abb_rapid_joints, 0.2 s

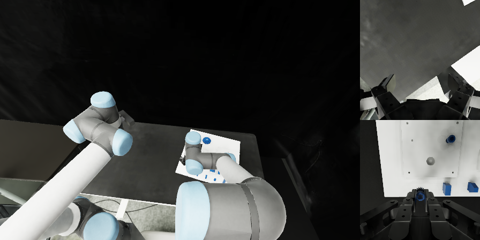R joints -179 -93 137 -134 -90 17, 358 -109 68, -1 0 -100, -27 -96 1, 13. L joints -204 -117 115 -90 -89 18, 336 247 307, 3 0 -100, -68 -74 -2, 85. Camera -127 -43 964, 70 1 -71, 3 -100 3
T_ROB_R: MoveAbsJ [-178.7,-92.6,136.6,-133.5,-90.2,16.7], vmax, fine, tool0;
T_ROB_R: g_MoveTo 13.5;
T_ROB_L: MoveAbsJ [-204.5,-116.6,115.5,-89.9,-89.2,17.9], vmax, fine, tool0;
T_ROB_L: g_MoveTo 84.9;

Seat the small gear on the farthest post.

T_ROB_R: MoveAbsJ [-178.6,-93.7,135.8,-131.9,-90.2,16.7], vmax, fine, tool0;
T_ROB_R: g_MoveTo 0.3;
